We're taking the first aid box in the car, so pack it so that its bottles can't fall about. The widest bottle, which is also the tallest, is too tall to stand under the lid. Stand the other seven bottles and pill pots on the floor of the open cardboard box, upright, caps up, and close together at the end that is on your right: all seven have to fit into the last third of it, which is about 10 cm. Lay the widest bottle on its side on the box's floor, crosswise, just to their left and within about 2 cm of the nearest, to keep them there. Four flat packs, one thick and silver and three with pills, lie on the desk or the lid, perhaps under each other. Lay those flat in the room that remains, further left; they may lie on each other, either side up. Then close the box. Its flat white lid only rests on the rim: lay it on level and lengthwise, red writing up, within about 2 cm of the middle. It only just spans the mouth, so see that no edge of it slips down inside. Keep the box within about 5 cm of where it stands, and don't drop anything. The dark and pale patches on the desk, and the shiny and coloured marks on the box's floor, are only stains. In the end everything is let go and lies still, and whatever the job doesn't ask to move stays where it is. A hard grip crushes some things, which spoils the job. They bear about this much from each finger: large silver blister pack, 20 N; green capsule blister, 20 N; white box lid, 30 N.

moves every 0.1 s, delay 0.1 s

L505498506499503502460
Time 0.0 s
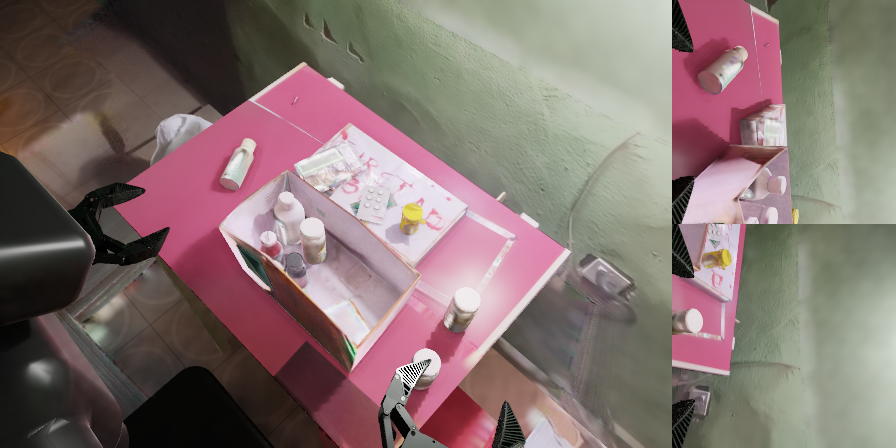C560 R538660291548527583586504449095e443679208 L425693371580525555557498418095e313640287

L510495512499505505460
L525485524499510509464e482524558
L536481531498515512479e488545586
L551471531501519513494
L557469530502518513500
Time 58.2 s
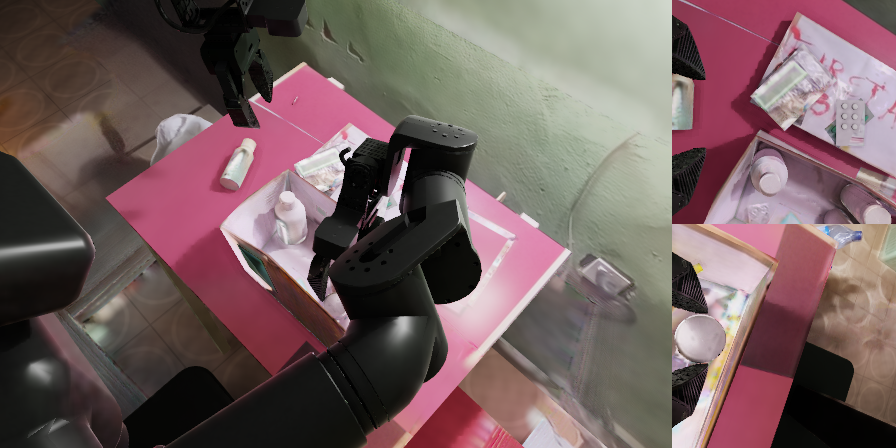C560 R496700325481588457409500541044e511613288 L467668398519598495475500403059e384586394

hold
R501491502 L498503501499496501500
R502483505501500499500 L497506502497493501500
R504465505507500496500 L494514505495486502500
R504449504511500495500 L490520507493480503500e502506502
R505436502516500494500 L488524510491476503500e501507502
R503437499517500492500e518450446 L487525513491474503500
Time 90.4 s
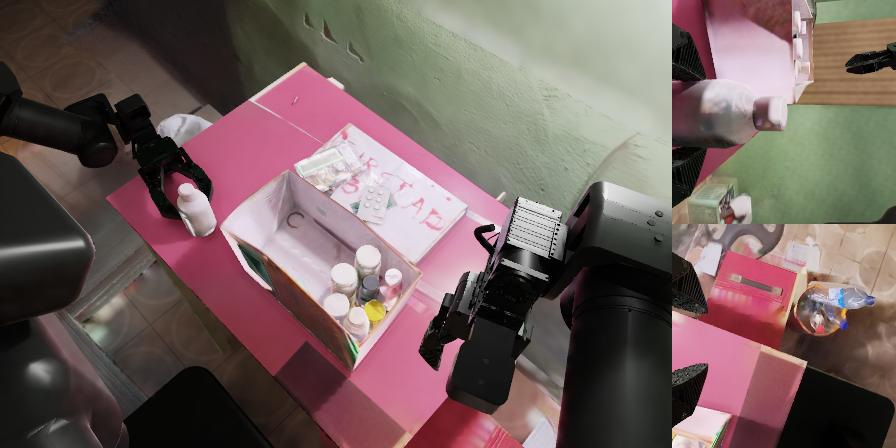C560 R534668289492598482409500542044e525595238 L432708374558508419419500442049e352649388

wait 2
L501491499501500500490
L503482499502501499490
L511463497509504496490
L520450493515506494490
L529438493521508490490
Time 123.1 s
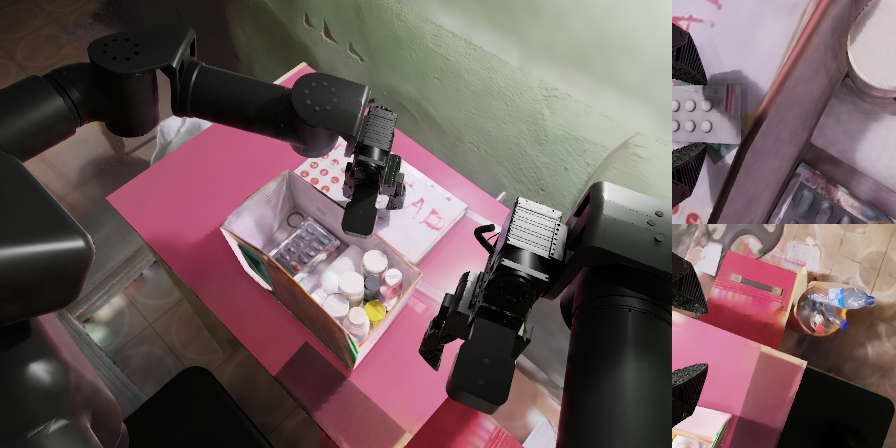C560 R534668289492598482409500542044e525595238 L515710381505598520404500527050e427629375

L500499500500500500494
L500500500500500500494
L499500500500500500494
L500500500500500500504
hold
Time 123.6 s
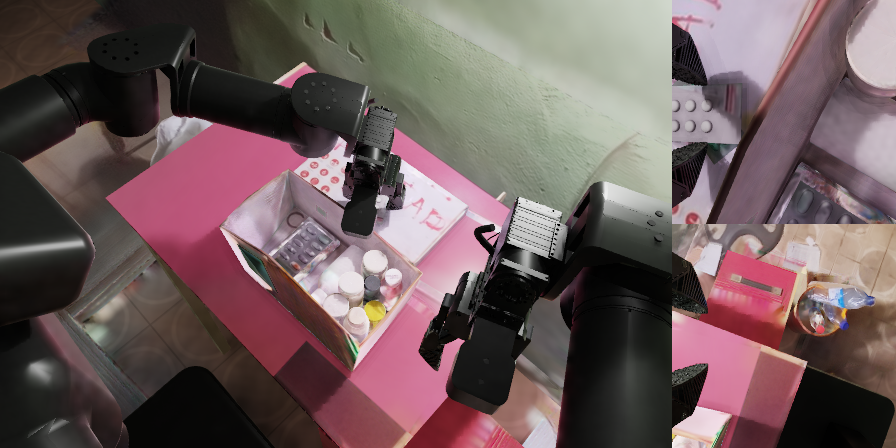C560 R534668289492598482409500542044e525595238 L515710381506598520404500527050e427629375

hold
L500492499
L500484499
L501465500
L501451502
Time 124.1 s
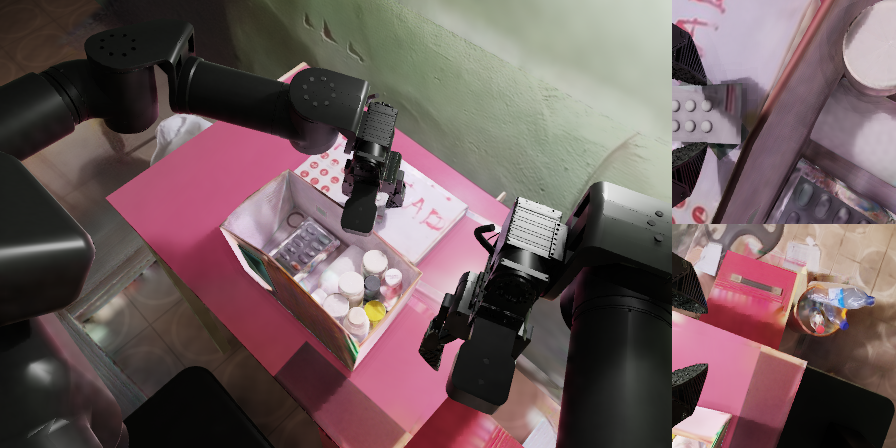C560 R534668289492598482409500542044e525595238 L514704380504598520404499527050e426626377

L496446497500503498500
L489448492500506498500
L474461483500511499500
L463472476500516499500
L454489472500519500500
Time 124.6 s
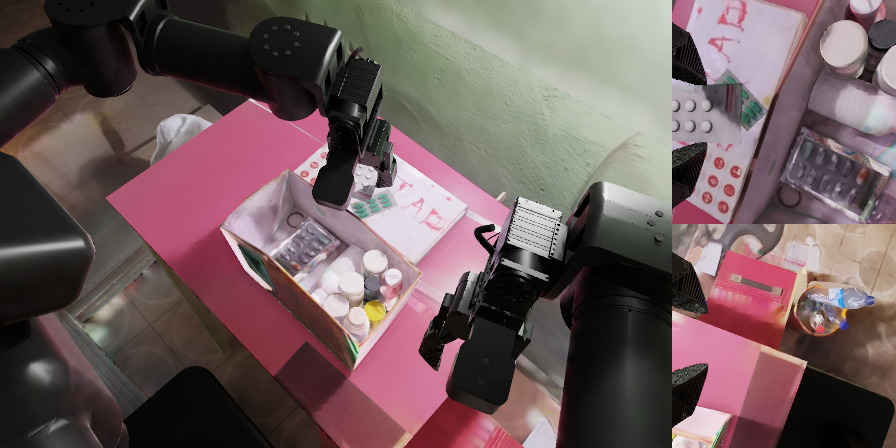C560 R534668289492598482409500542044e525595238 L504683374508598519409500541050e417618386

L452500470500520500500
L454512470500520500500e465497517
L458519472500518500500e469499514
L468515482501513500500
L480510488500508500500
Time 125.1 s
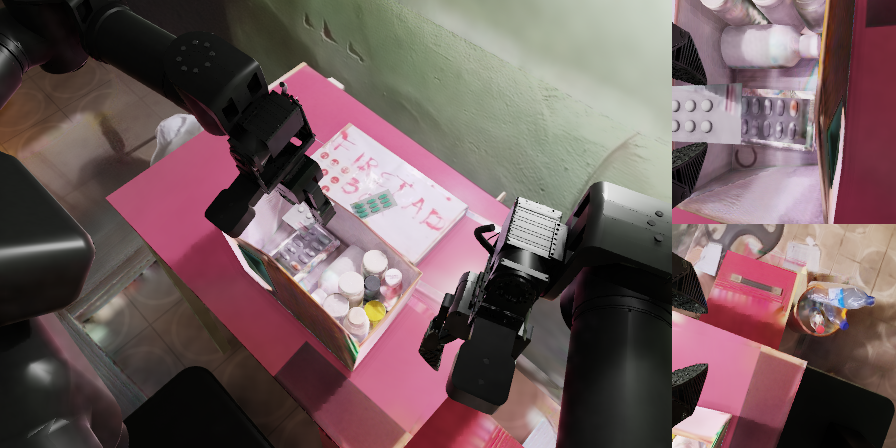C560 R534668289492598482409500542044e525595238 L483687361514598516426500567050e402617394

L491506494500504500500
L497503498
hold
hold
hold
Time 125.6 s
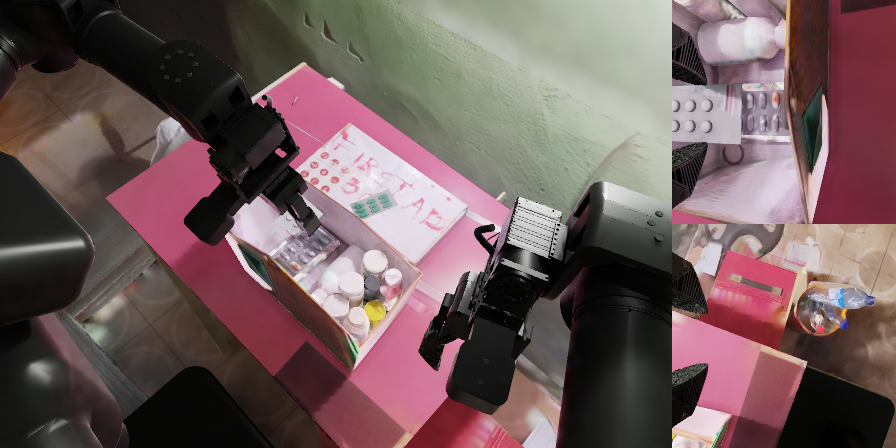C560 R534668289492598482409500542044e525595238 L480688359514598515428500570050e399618395

L500506500
L500511501
L500525500
L500536501
L498543499
L498544499
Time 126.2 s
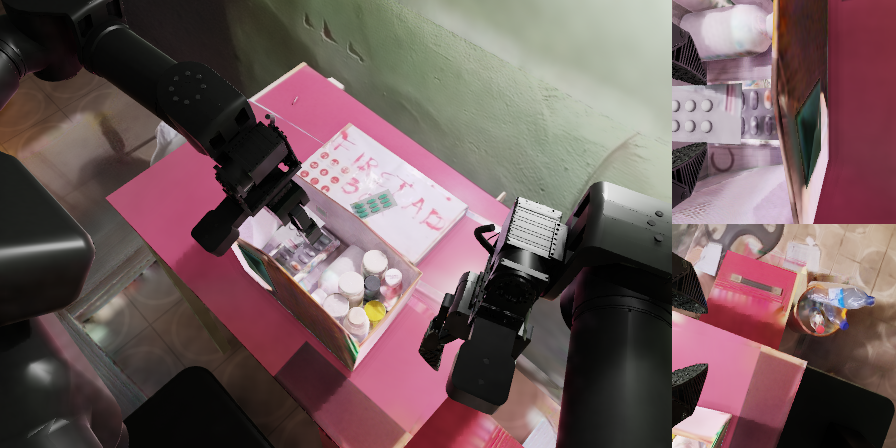C560 R534668289492598482409500542044e525595238 L481699360515598515429500570050e399622395

L498539498
L498533498
L499521499
L499513499
L501505500
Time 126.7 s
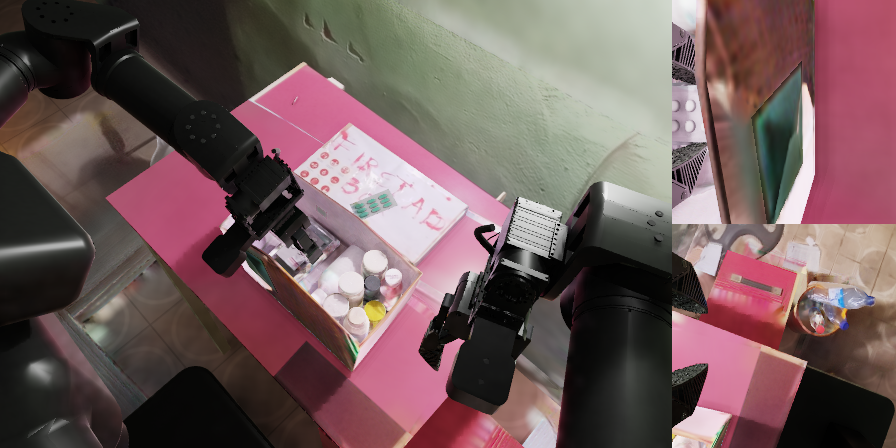C560 R534668289492598482409500542044e525595238 L480715360515598515428500570050e400629393

L501502499
hold
hold
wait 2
L500500500500500500514
L500500500500500500506
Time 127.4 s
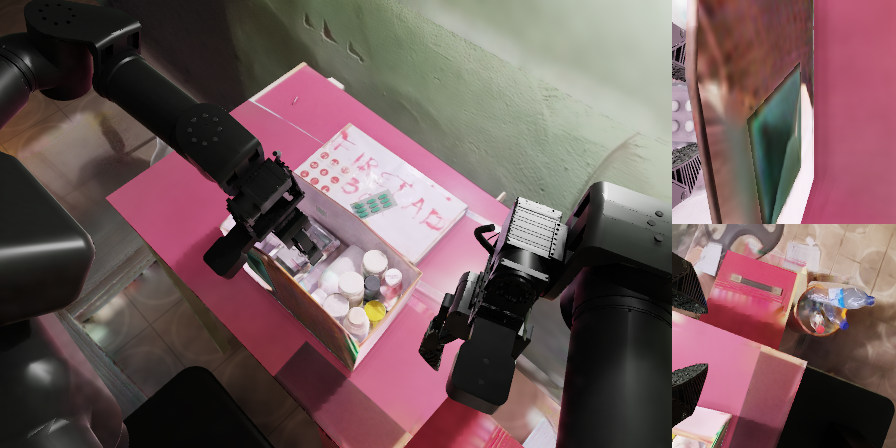C560 R534668289492598482409500542044e525595238 L480715360514598515428500570051e400629393

hold
hold
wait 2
L500492500
L500485500
L502467502
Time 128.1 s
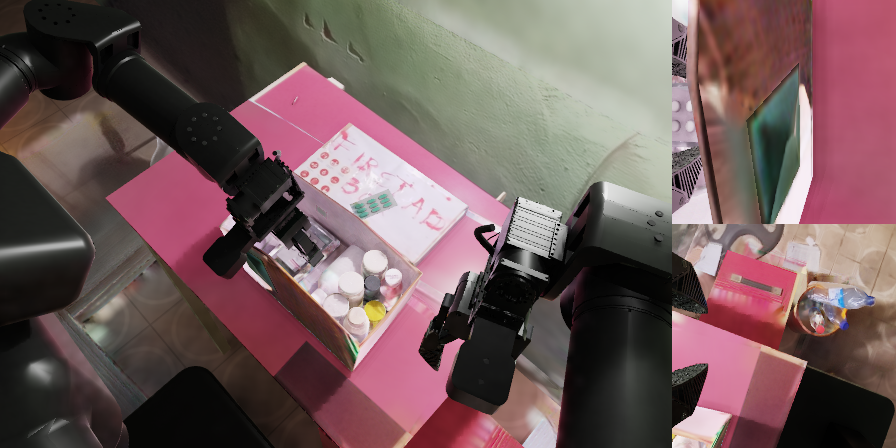C560 R534668289492598482409500542044e525595238 L480713359514598515428500570056e400627393

L504453504
L515446510502504497500
L522446515503507495500
L532452523504509494500e507481499
L539457526504511494500e513483496
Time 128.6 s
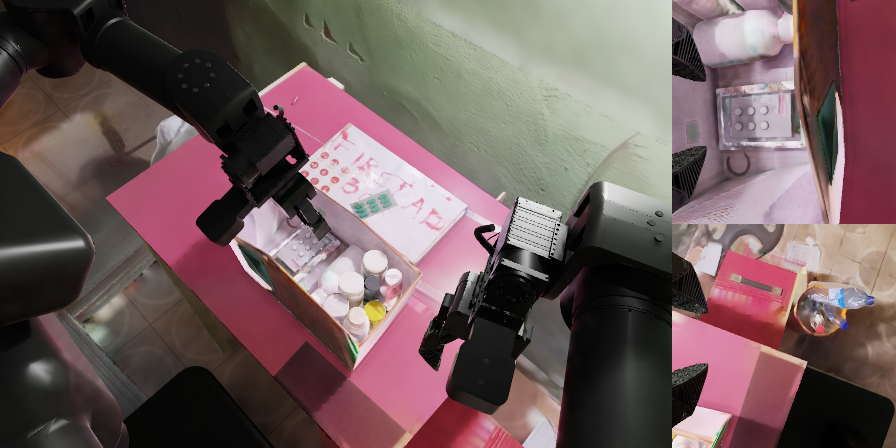C560 R534668289492598482409500542044e525595238 L488690364520597516436501576056e402619394

L541476527504512494500
L542490528504512494500
L538515528504512495500
L537530527504511495500
L527540520503509497500
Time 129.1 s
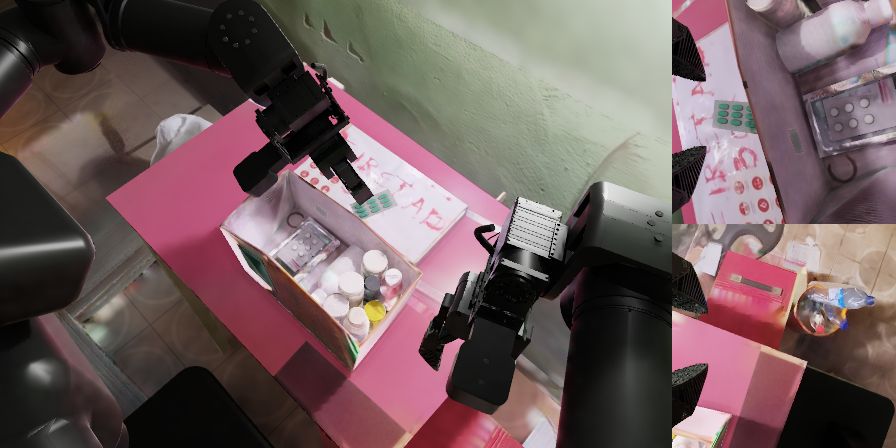C560 R534668289492598482409500542044e525595238 L510689377535592516455501589056e410616390

L520541515502506498500
L509532508501503500500e509519493
L502524503e504516496
L501511499
L500503499
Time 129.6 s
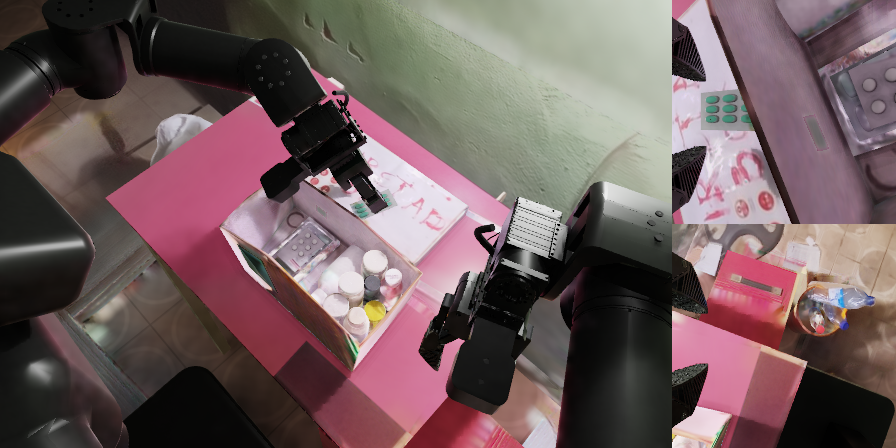C560 R534668289492598482409500542044e525595238 L515703381537592516461500592056e415623387

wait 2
L500503500
L500506499500499499500
L499508498
L498508498500498500500
L498506500
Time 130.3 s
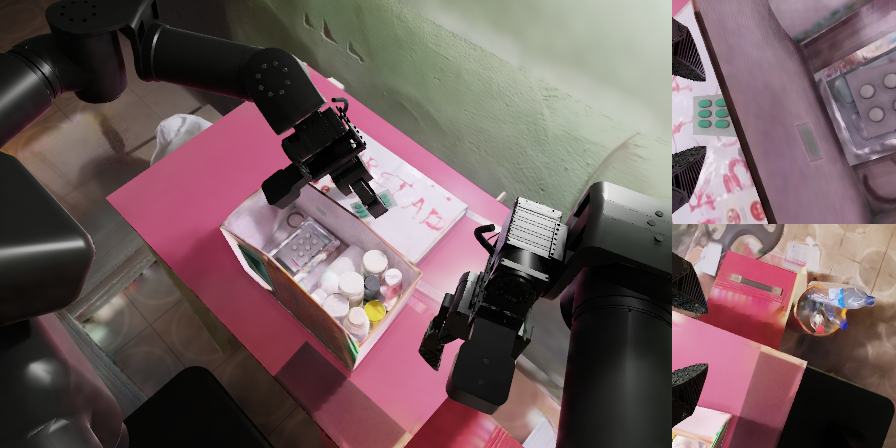C560 R534668289492598482409500542044e525595238 L515706381538591517459500591056e415624386

L498507499
L498508499500499501500
L499507500
L499507500
L499507500
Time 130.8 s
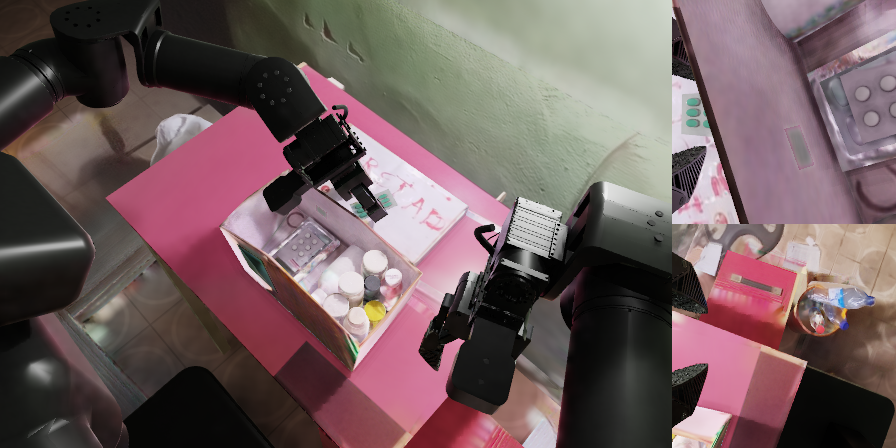C560 R534668289492598482409500542044e525595238 L515709380537591517458500591056e415626386

L499507500
L500506500
L500505499
L500505499
L500505500
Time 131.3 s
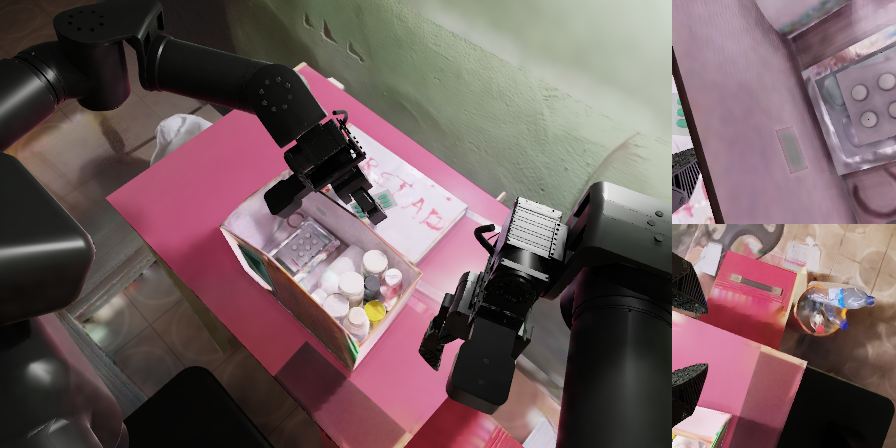C560 R534668289492598482409500542044e525595238 L515711380537591517457500591056e415627386

L499505500
L498506500
L500500500
hold
hold
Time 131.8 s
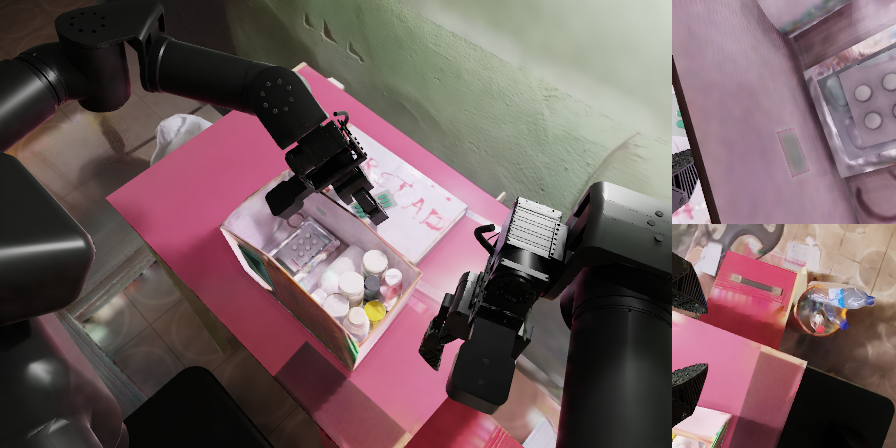C560 R534668289492598482409500542044e525595238 L516711381537591517457500590056e416627385

hold
hold
L498500500500500500494
L496499499500500500494
L496498499500500500489
L498498499500500500489
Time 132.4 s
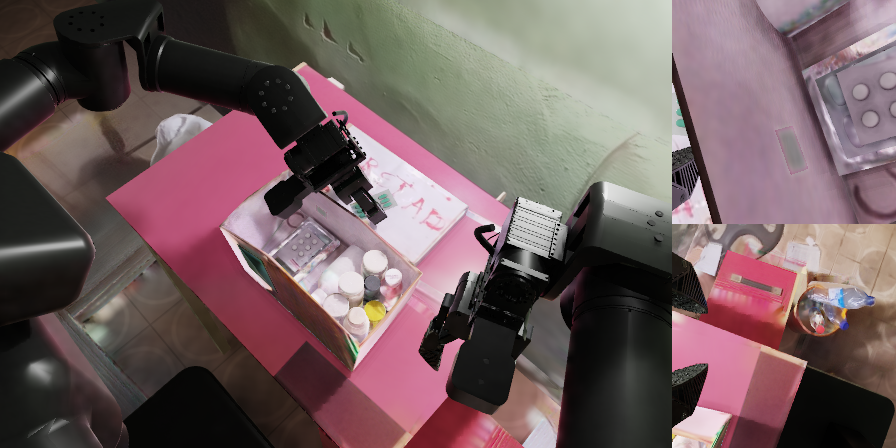C560 R534668289492598482409500542044e525595238 L515711381537591517457500590050e415627386

L499498499500500500489
L499498498500501500489
L500499499500500500489
L500500499500500500489
L500500500500500500494
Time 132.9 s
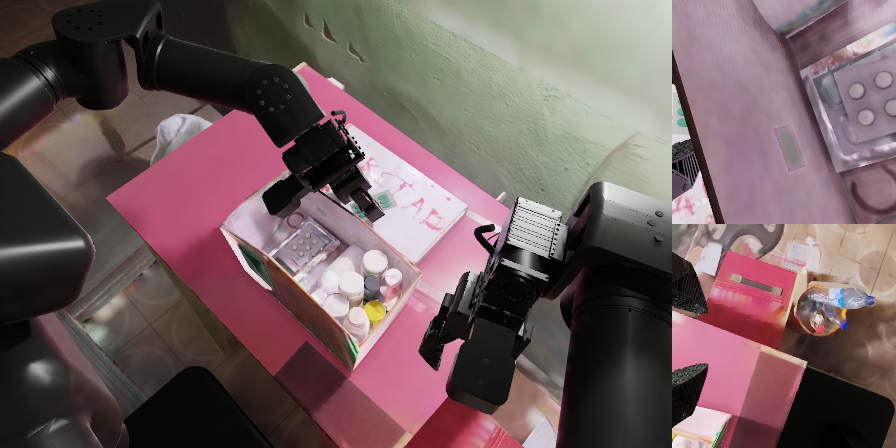C560 R534668289492598482409500542044e525595238 L514710380537591518458500591040e415627386

L500500500500500500494
L500500500500500500494
L500500500500500500504
L500491500
L500482500
L501459501
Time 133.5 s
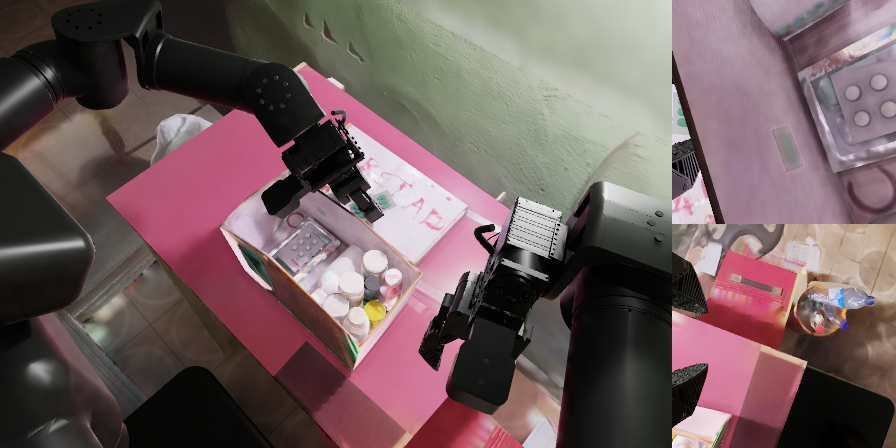C560 R534668289492598482409500542044e525595238 L514708379536592517458500591040e415625386

L502443503
L501436501
L497438499501499498500
L482459489500497498500
L469479480500495498500e471509515
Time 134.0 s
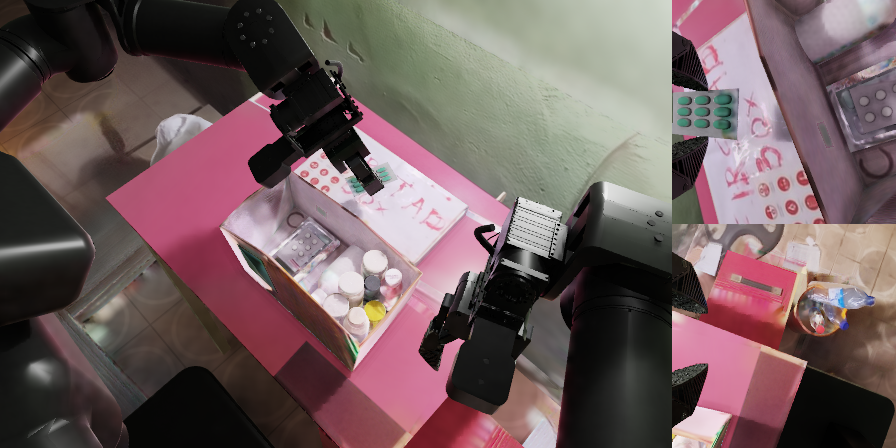C560 R534668289492598482409500542044e525595238 L510682378536591518455500589040e410618390

L454501470500493500500e464524515
L447512462499493500500
L446516461499494500500
L449515465499494500500
L463511474499496500500
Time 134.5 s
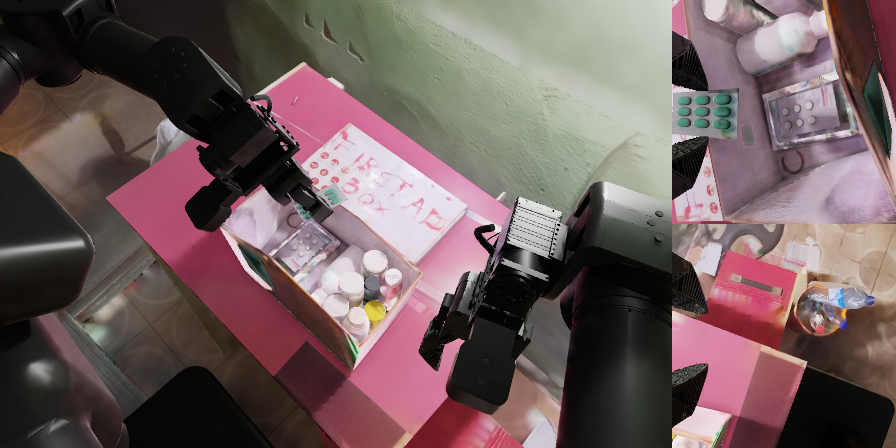C560 R534668289492598482409500542044e525595238 L485686362534591523443500582040e396625395

L475508482499497500500
L489503493
L496502498
hold
hold
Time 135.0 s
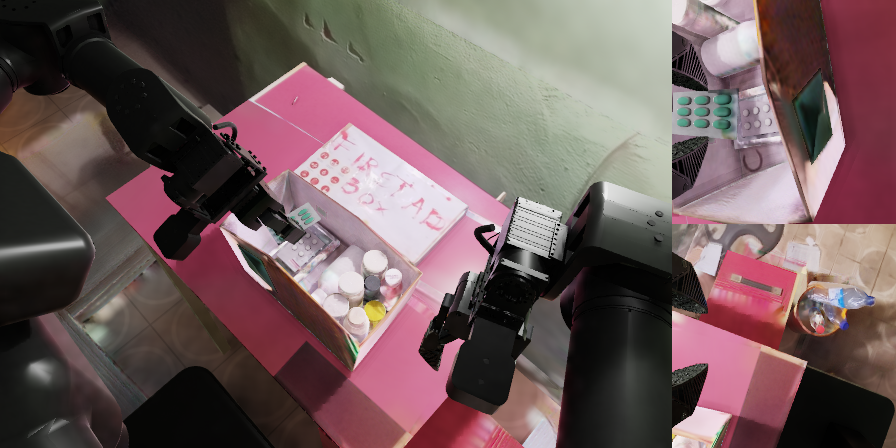C560 R534668289492598482409500542044e525595238 L479688358533591523442500581040e391629396

hold
L501504502
L502509501
L501522501
L501532500
L499540499
L499542499
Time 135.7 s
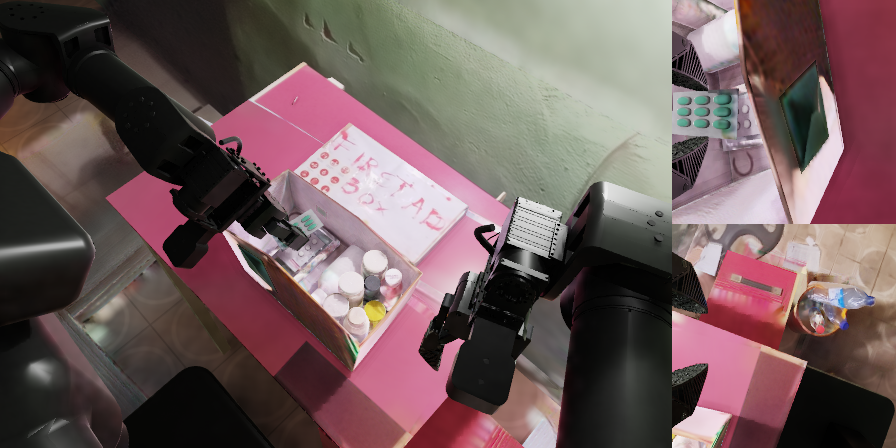C560 R534668289492598482409500542044e525595238 L480699359534591524441500581040e390634395

L498538498
L498534498
L499522498
L499513499
L501504500
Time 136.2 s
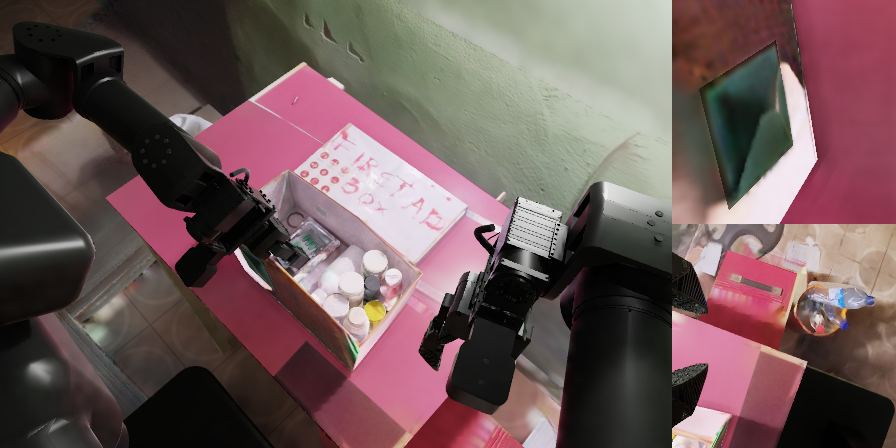C560 R534668289492598482409500542044e525595238 L479713358533591524441500581040e390639393

hold
hold
hold
R500500500500500500515 L501500499500501500514
R500500500500500500515 L501500500500501500506
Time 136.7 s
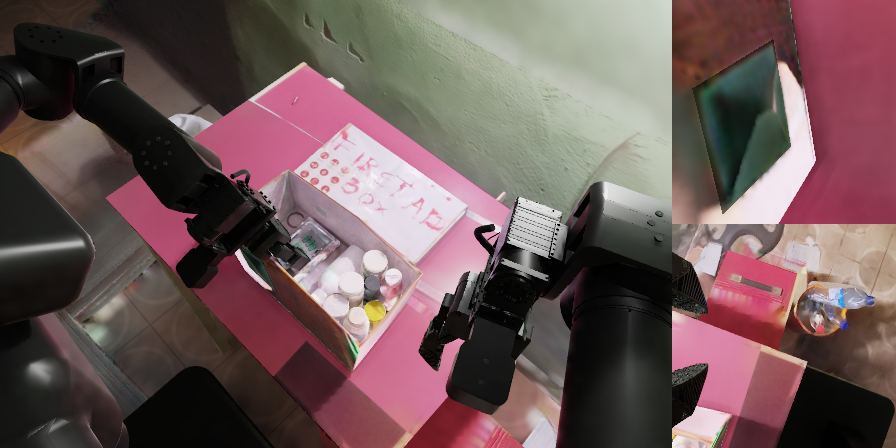C560 R534668289492598482409500542047e525595238 L479713358533591524441500581042e390640393

R500500500500500500512
R500500500500500500505
hold
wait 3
R501503506501504501500 L500493504498496500500
R502506511501508502500 L501486509496492500500
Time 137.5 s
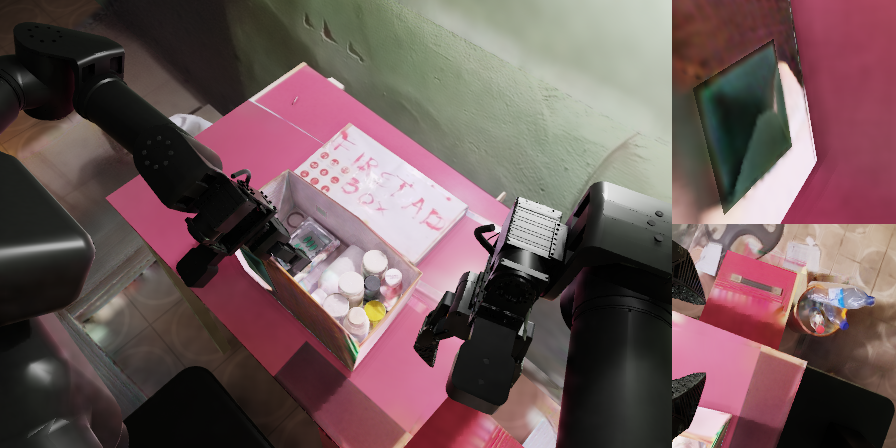C560 R534668290491598483410500543059e525596239 L479713358532592522441501580046e389638394

R504513523501517503500 L503469521492484500500
R505519533501523504500 L503457529488478500500
R506523538501527505500 L506447537487474499500
R507524540501529505500 L506444538486473499500
R507524541501529505500 L506443538486473499500
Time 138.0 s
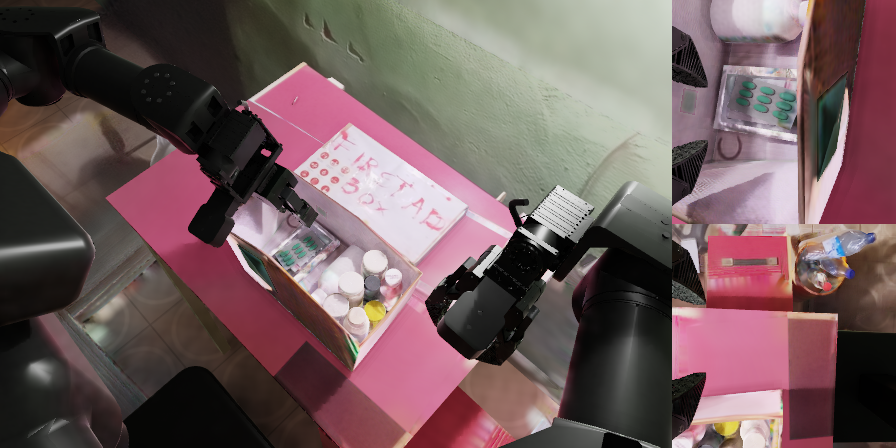C560 R537676304480598491432493573059e526601245 L480695369524596513418513555046e386633396

R507524541501529506500 L505443539486473499500
R506525541501529506500 L505449538486473500500
R507525540501529505500 L505455538485472500500
R506525540501529505500 L505482537485472500500
R506525540501529505500 L505505538485473500500
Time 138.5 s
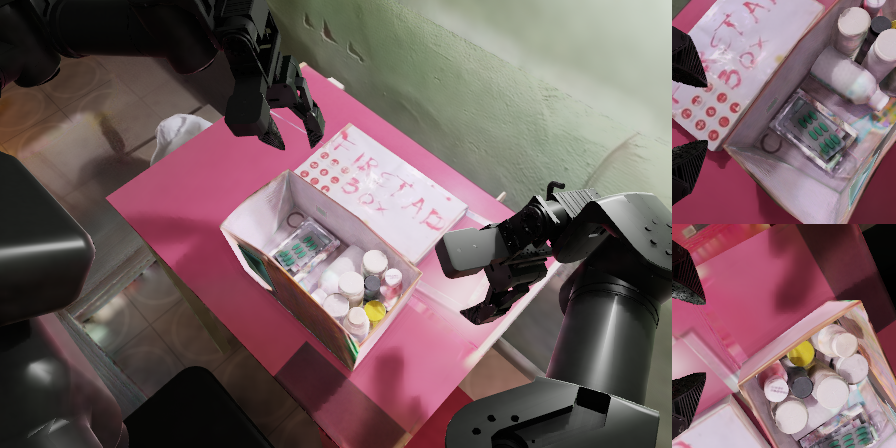C560 R542688328470595510487485598059e526608253 L483671389521598496402521499046e385627397

R506525540501529505500 L503533536484473501500e498508499
R506525539501529505500 L503547537484473501500e500514497
R505525539500528505500e497519513 L500555538484473502500
R503525540501528506500e496521516 L501555536483473502500
R501523541502527506500 L501551534484474502500
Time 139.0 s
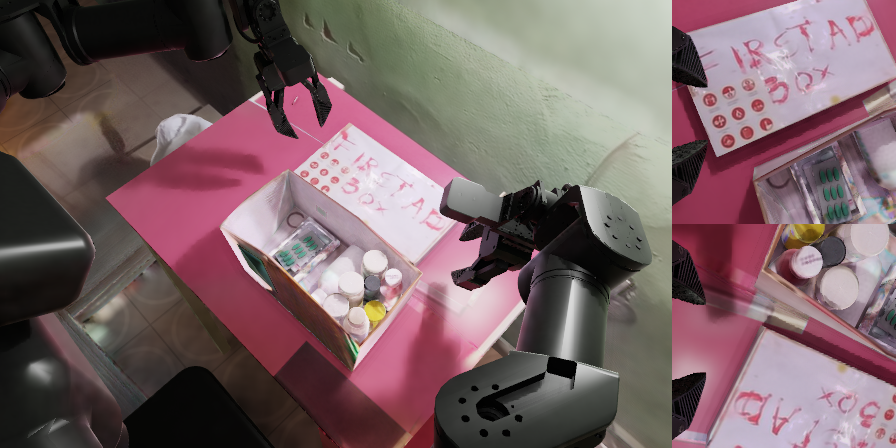C560 R547699350473592530542484589059e525614260 L486692408526594479415512449046e387632396

R503523536501525505500 L501548532485475502500
R501515528501517503500 L501536523489482501500
R499511518500511502500 L500524515493489501500
R500505509500506501500 L500511506497495500500
R499502503 L500504501
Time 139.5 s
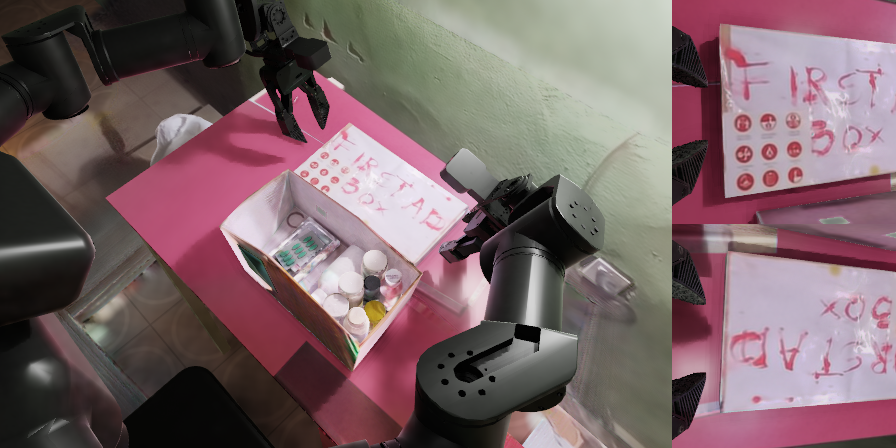C560 R549706361478590537567486573059e523618266 L486707419531591472432501427046e393638393

hold
hold
hold
hold
R499503501 L499503500499500500514
R499505501 L500505500499500500514
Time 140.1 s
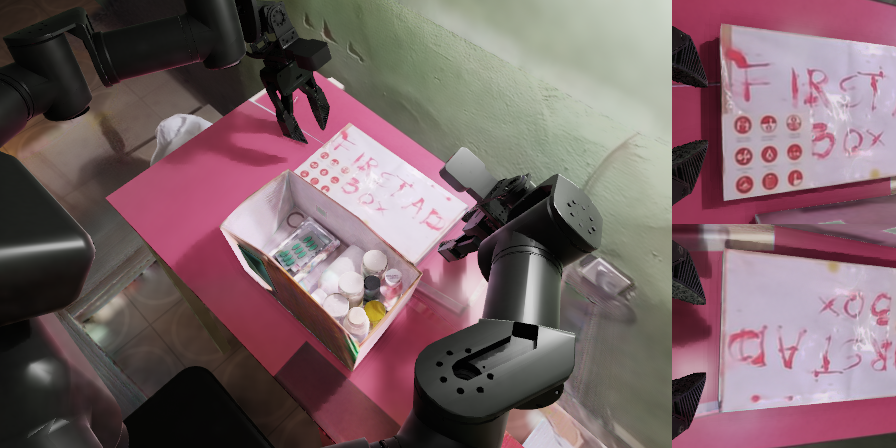C560 R549707361478590538567486573059e522619267 L486707419531591472432501427048e393639393

R498505501 L500505500500500500511
R498505501 L502504498500500500505
R499506501 L501505498
R499506501 L501507498
R498506501 L501507499
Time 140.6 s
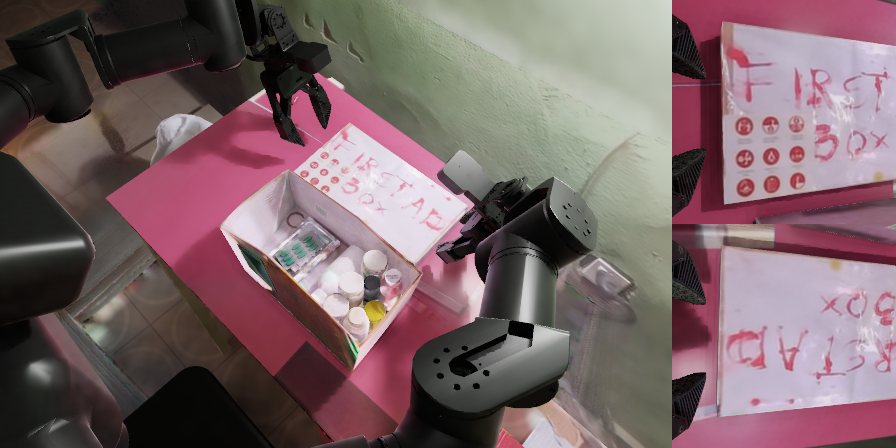C560 R549709362478590538567486573059e522620268 L487710419532590472433500426060e394640392

R498506501 L501507499
R498507501 L501507499
R499507501 L501507498
R498507501 L501507498
R498506501 L502507498
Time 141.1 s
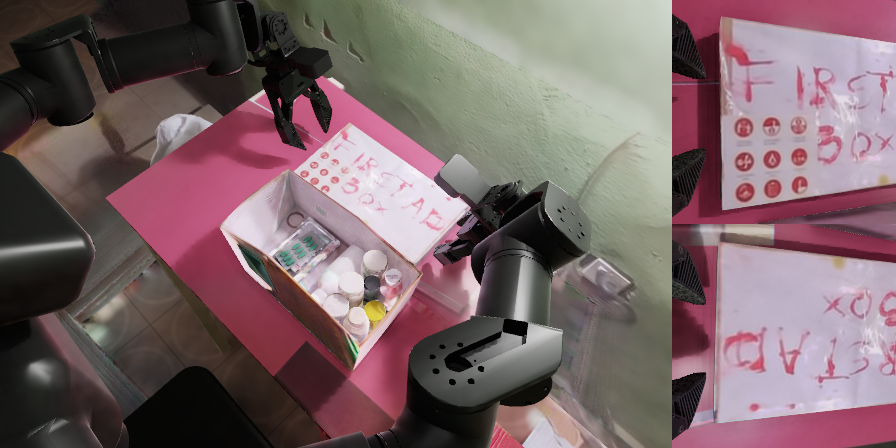C560 R548712363478590538567486572059e521622269 L487712418532590471433500426060e395641391

R498506501 L502507498
R499507501 L502507497
R498507501 L502507497
R498507501 L502506497
R498506501 L502506497
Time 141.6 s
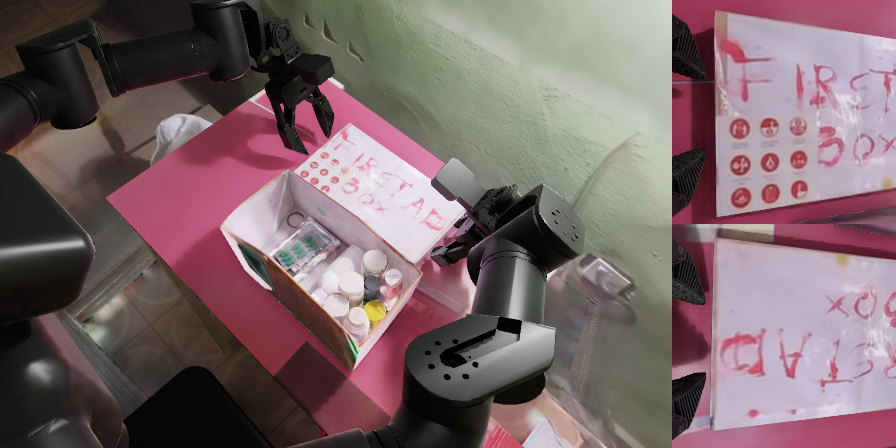C560 R547715363478590538567486573059e521624270 L488715417532590471433500426060e396642391

R499505501 L501505498
R499503500 L500504499
hold
hold
hold
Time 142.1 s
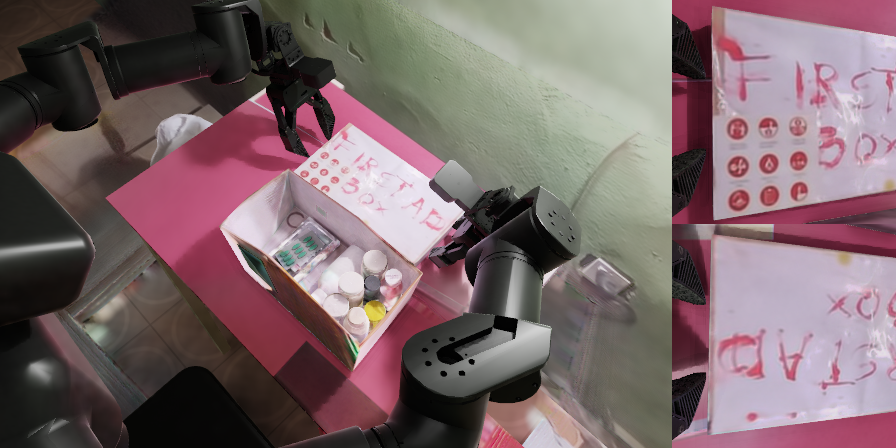C560 R547717363478590538567486573059e520625270 L489717417532590471432500426060e397642390

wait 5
R499500501 L501500499
R498500502 L503500498
R497500503 L503500497
R496500504 L503499497
R496499504 L503499498
R496499504 L504499497
R496499504 L504499497
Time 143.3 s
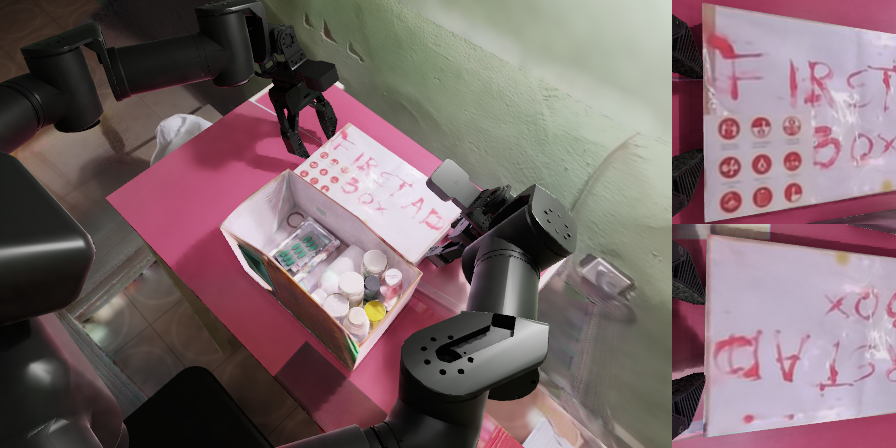C560 R546717364478590538567486573059e520625271 L490717416531591472433500426060e397642390

R495499505 L504499496
R494498505 L504498496
R494493505 L505493496
R494487505 L505487495
R494474505 L505474495
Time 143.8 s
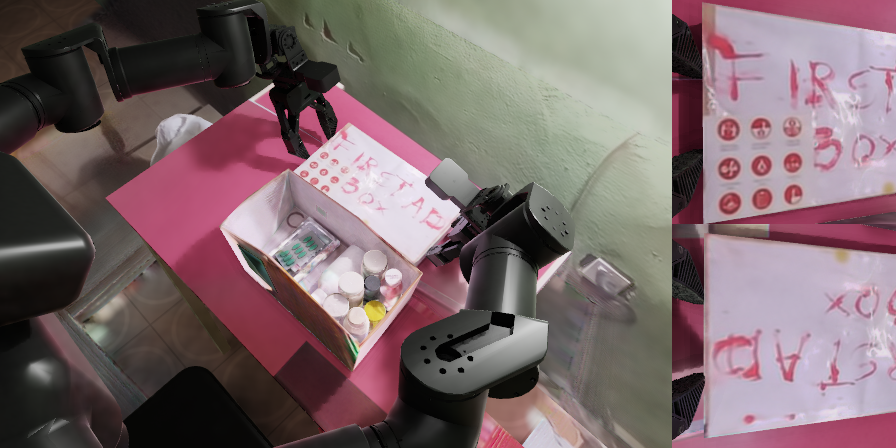C560 R546716364479591537568486572059e521622270 L490716416531591472433500426061e397641390

R493464505 L505463496
R494451506 L507450497
R494442507 L507442497
R493439505e506477486 L505440495
R491442503e505479484 L504442492
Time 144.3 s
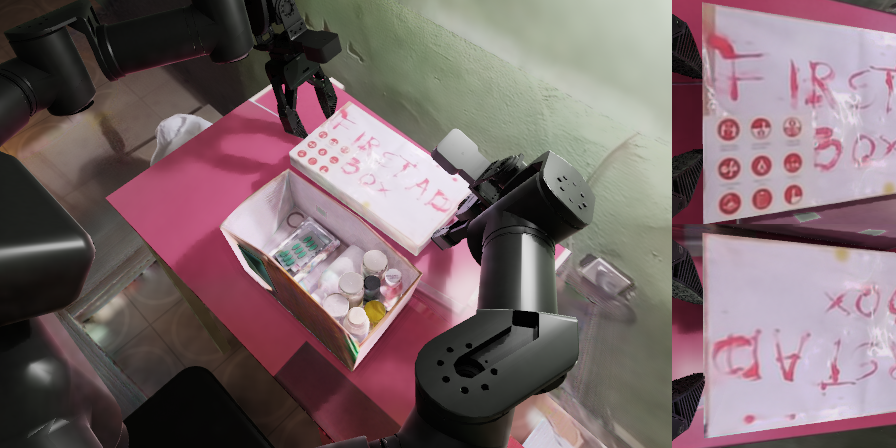C560 R546698364479591536568487572060e523614265 L489698415530591472433499426061e395635393

R484454494503499502500 L498454484
R479463485 L493463476
R475477478 L488479468
R473486475 L486488466500503498500
R473492475 L486495467499503499500
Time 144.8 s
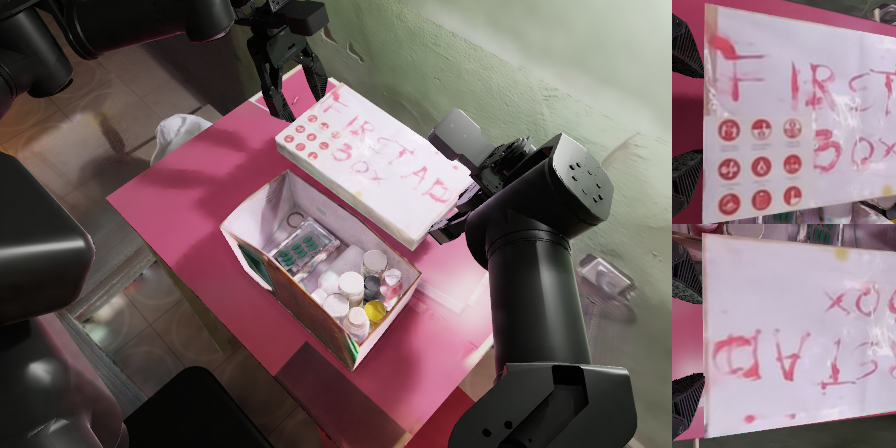C560 R540682354480590538569486571060e526606250 L484681406531591473433500425061e386630397

R473494474501499501500 L485497467
R473496473 L484498467
R473497471e500506467 L483499465
R480497483e500507479 L490499476
R479499482 L490499477
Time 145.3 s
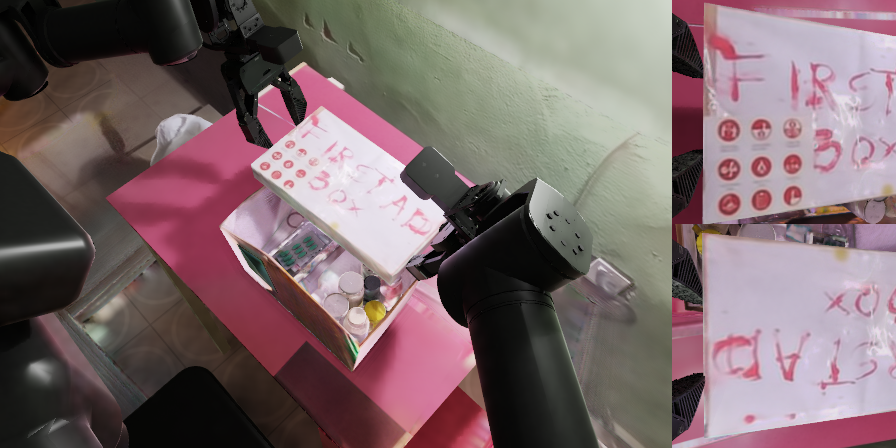C560 R531681340480590539570485570060e526605234 L475681393531591472433500426061e377633397

R476499477 L486499472500502499500
R476498475 L485499470
R481498483 L490499479
R483498486500499501500 L492498483
R484498487 L492498484
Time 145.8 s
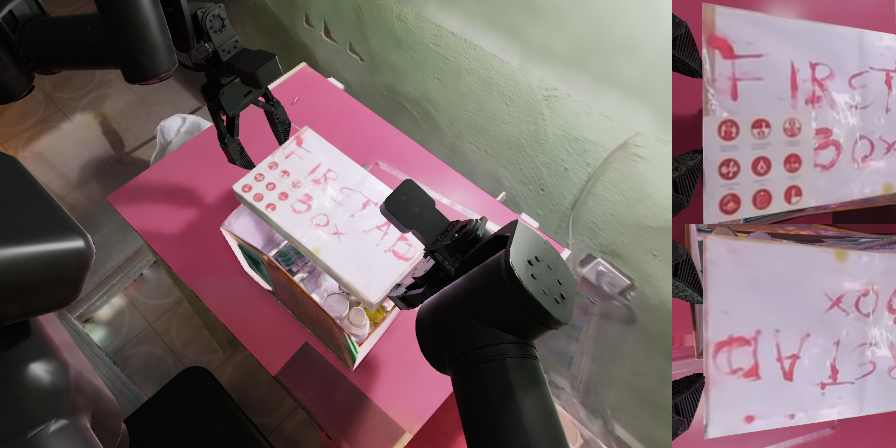C560 R524682330480590538570486570060e524606223 L469682382531591472432500427061e371634397

R485498489 L493498485
R487498491 L495499488
R488498493 L496498490
R490498495 L497498492
R490498496 L498498493500502499500
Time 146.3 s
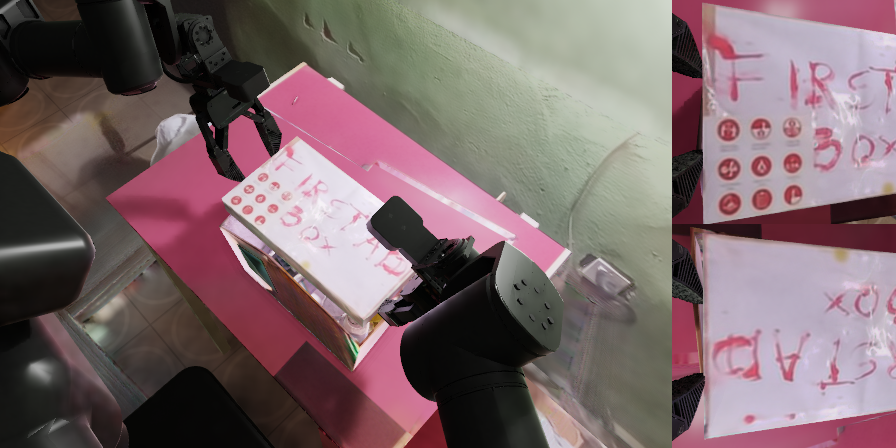C560 R520682325480590539570486570060e523607218 L465682377531591472432500427061e369635396

R491498496 L498498493
R491498496 L498498493e500505499
R491498496 L498499492e500505499
R492498497e499505496 L499499492
R494498500e500505498 L501498495
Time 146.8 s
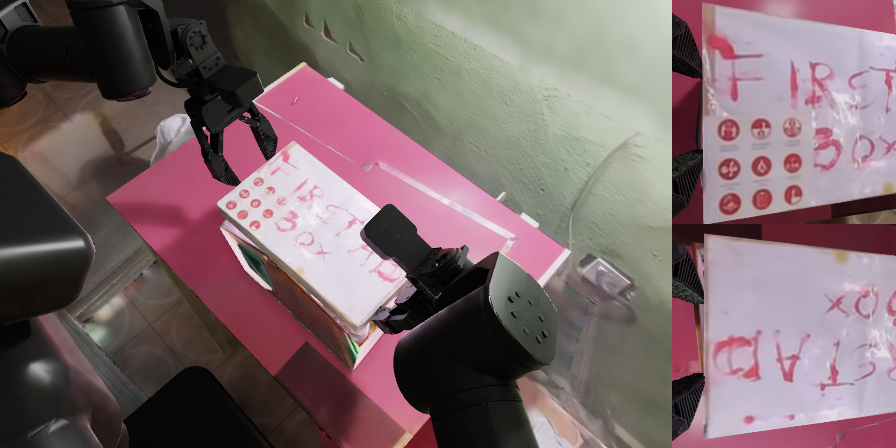C560 R519681322480590539570485570060e522607216 L464682376531591472431501428061e368636396

R494500501 L501498496
R494500501 L501498496
R494499501 L501498497
R494499501 L501498497
R494499501 L501498497
R494499501 L501498497
R494499501 L501498497
R494499501 L501498497
R494499501 L501498497
R494499501 L501498497
R494499501 L501498497
R494502500 L502501496
R494504500500500501500 L502504496
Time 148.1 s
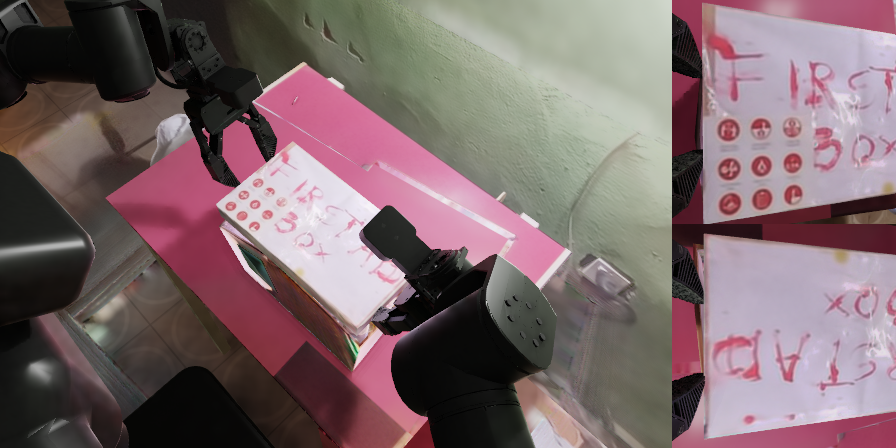C560 R519682322480590539570485570060e522608216 L464682375531591472431501427061e368636396

R494504500 L502504496
R493505499 L501504496
R494505500 L502504496
R494504500 L502503496
R494503500 L502502497
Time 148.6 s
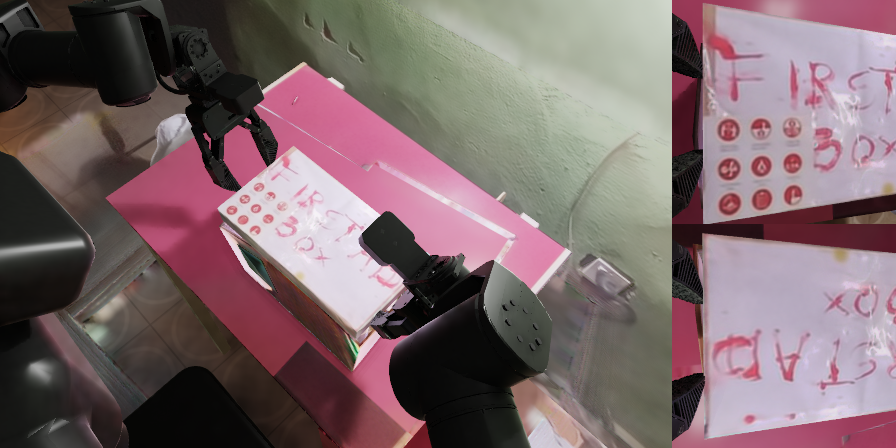C560 R518685322480590539571486569060e522609215 L464685375531591471431500428061e368637396

R494503501 L502502497
R494502501 L502501497
R494500501 L502500497
R494499501 L502499498
R494499502 L502499498
